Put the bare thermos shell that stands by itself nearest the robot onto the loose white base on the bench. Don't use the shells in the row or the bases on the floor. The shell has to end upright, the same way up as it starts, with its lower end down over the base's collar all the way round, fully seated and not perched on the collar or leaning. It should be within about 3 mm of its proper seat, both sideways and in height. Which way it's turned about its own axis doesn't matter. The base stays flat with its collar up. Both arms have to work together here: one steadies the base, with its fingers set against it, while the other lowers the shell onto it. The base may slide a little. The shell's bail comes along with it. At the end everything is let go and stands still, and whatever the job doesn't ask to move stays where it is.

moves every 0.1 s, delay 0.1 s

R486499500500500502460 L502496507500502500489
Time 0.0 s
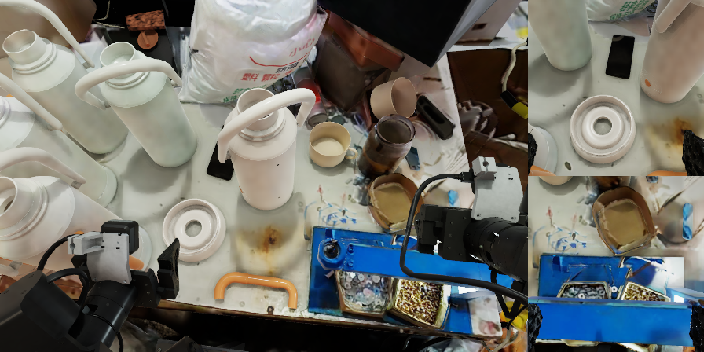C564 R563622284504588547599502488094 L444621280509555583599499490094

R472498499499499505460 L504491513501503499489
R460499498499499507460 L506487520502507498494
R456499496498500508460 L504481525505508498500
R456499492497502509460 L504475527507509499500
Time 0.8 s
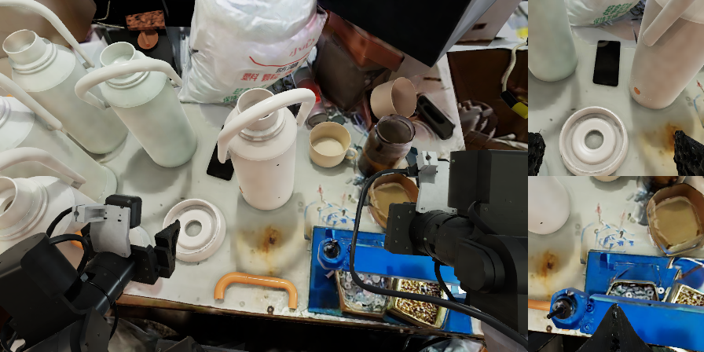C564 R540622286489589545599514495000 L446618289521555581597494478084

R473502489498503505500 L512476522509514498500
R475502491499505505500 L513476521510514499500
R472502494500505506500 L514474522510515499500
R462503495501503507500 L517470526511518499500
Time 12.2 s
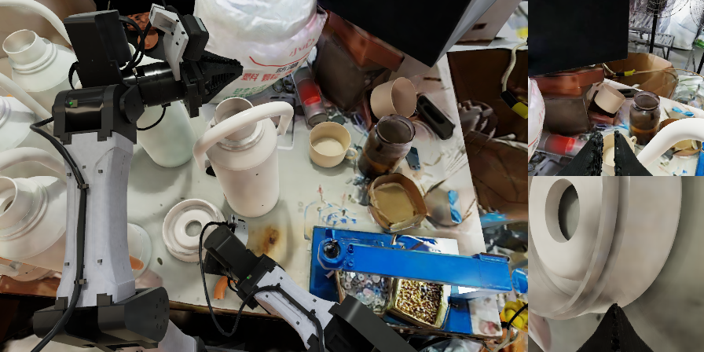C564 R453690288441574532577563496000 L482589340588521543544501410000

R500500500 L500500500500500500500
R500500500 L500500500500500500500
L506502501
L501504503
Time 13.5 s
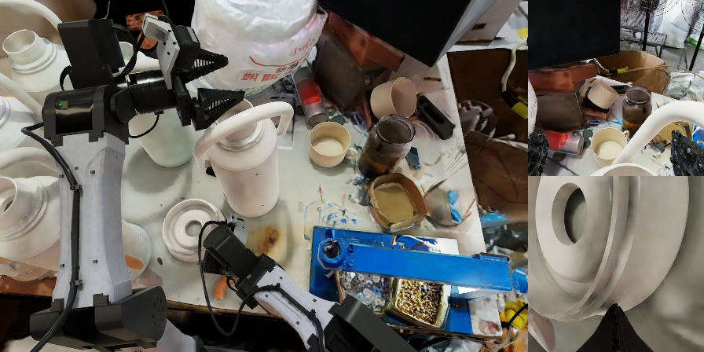C564 R452689289440573533577564497000 L482593336592522533534500406082

R502503498 L511525493496516497500
R502502498 L512523492497514497500
R501502499 L512521493498512497500
L511520497499509498500
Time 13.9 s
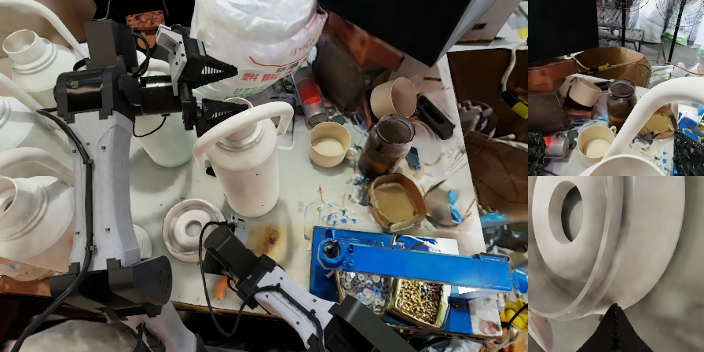C564 R453690288440573533577564497000 L484598335595522521522501402082

L509519500500507498500
L507521503500505497500
L506526505498503497500
L504528504497502497500
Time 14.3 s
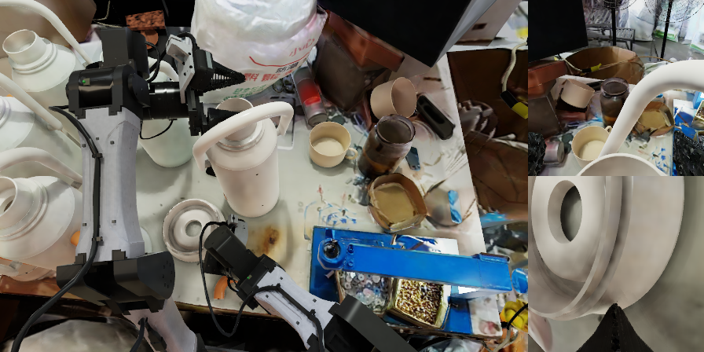C564 R453690288440573533577564497000 L486604334597520516517499401082

L503516501
L502522505500500503500
L502515505
L502511502
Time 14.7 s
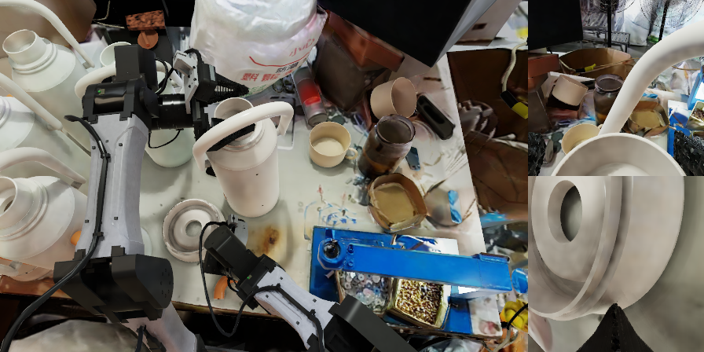C564 R453690288440573533577564497000 L486608334597519516516499401082

L501513501499501501500
L501515501
L501514500498500500500
L500515500496500500500
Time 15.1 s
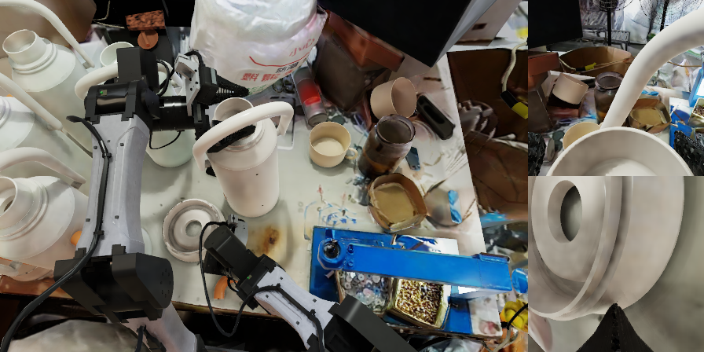C564 R453690288440573533577564497000 L486610334597519515516501401083

L500513500496500500500
L500511502495500500500
L500511502495500500500
L500511502495500500500
L500511502495500500500
L500511502495500500500
L500511502495500500500
L500510502495500500500
L500510502495500500500
L500510502495500500500
L500509502496500500500
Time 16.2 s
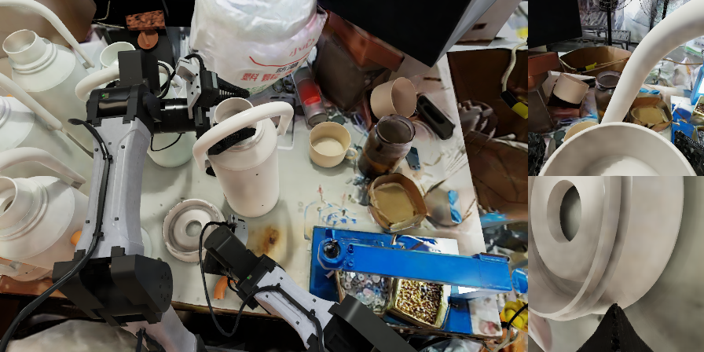C564 R453690288441574533577564497000 L486610333597519516515502401083

L500509502496500500500
L500509502496500500500
L500508502496500500500
L499506501
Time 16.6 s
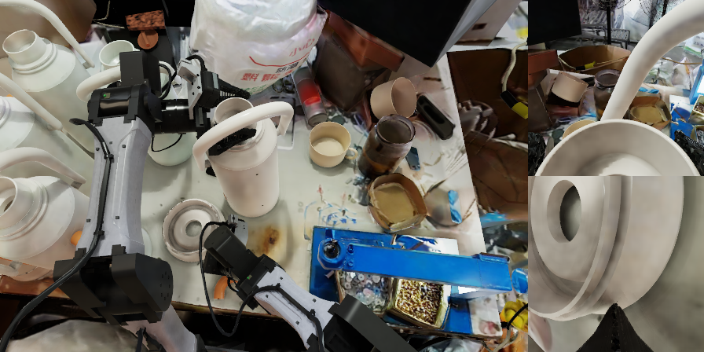C564 R453690288441574533577564497000 L486612334597520515515499401083

hold
hold
hold
L500497499
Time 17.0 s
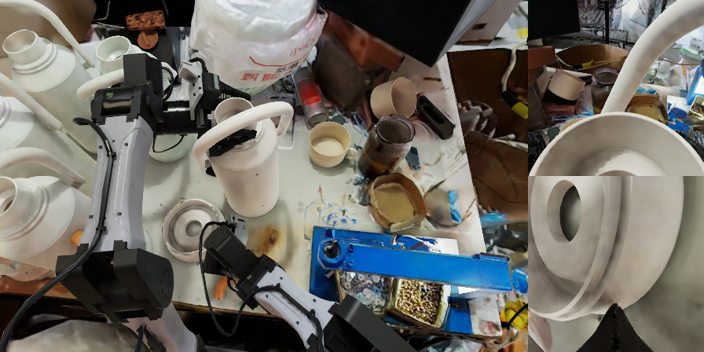C564 R453690288441574533577564497000 L486613334597520514515498401083

L500495498
L500494497
L500493496
L500493497
L500493497
L499493497
L500493497
L500493497
L500493497
L500493497
L500493497
L497490497
L495488496
L495486497
L495484497503499500500
L495485498505499500500
